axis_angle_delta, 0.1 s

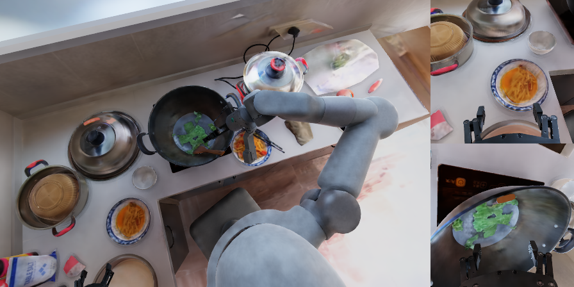R 392 -143 225, 31 37 -88, -7 93 37, 70. L 257 425 205, 74 -32 -58, -38 -92 2, 70. Camera 176 13 931, 25 -19 -95, -61 -79 0

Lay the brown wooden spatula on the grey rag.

right position: -0.7 1.2 -1.3; rotation: -0.44 -0.03 0.90 6.7
